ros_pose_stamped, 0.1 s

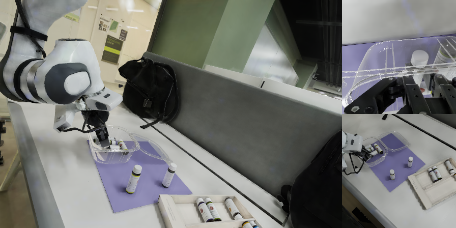R 445 151 25, 47 -5 -88, 27 96 9, 22. Camera 127 -320 345, 76 61 -24, 65 -68 34
pose: {position: {x: 0.4447, y: 0.1513, z: 0.0245}, orientation: {x: 0.145, y: 0.959, z: 0.012, w: 0.245}}
gripper: {position: 0.0218}

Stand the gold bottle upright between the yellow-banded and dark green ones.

pose: {position: {x: 0.4361, y: 0.1512, z: 0.0552}, orientation: {x: 0.139, y: 0.961, z: 0.010, w: 0.237}}
gripper: {position: 0.0004}
